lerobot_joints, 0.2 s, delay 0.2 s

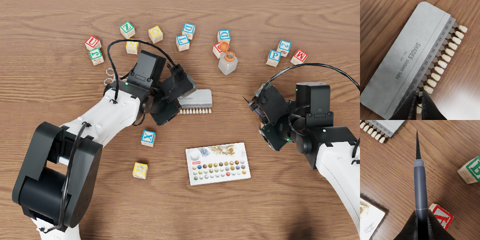R joints 4 81 44 -21 -16 -35, 330 -187 97, 49 30 -82, 65 -75 12, 8. L joints -24 112 70 -20 18 31, 391 30 50, 28 -45 -85, -85 -53 0, 7. Camera 21 36 910, 35 -2 -93, -1 -100 2
{"right_j1.pos": 4.1, "right_j2.pos": 81.2, "right_j3.pos": 43.9, "right_j4.pos": -21.4, "right_j5.pos": -16.3, "right_j6.pos": -35.2, "right_grip.pos": 8, "left_j1.pos": -24.0, "left_j2.pos": 112.2, "left_j3.pos": 69.5, "left_j4.pos": -20.5, "left_j5.pos": 17.9, "left_j6.pos": 30.8, "left_grip.pos": 6}

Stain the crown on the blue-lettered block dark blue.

{"right_j1.pos": 6.2, "right_j2.pos": 90.1, "right_j3.pos": 48.5, "right_j4.pos": -10.7, "right_j5.pos": -1.7, "right_j6.pos": -3.6, "right_grip.pos": 0, "left_j1.pos": -24.4, "left_j2.pos": 113.4, "left_j3.pos": 68.0, "left_j4.pos": -20.9, "left_j5.pos": 15.6, "left_j6.pos": 29.8, "left_grip.pos": 0}
